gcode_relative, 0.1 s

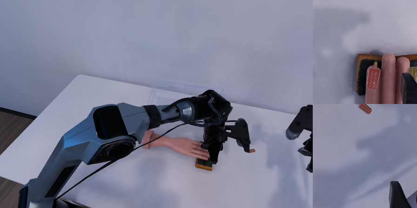R 330 -336 178, 33 -3 -94, 82 -48 31, 19. L 311 -106 82, 2 -22 -97, -100 -8 0, 12. Camera 2 5 603, 65 19 -74, 28 -96 0

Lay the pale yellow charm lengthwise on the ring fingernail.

T1 G91 G1 X0.0 Y0.0 Z0.0 A0.0 B0.0 C0.0 S19.5
T2 G91 G1 X-0.4 Y-0.6 Z-3.4 A0.3 B-0.1 C0.0 S10.3
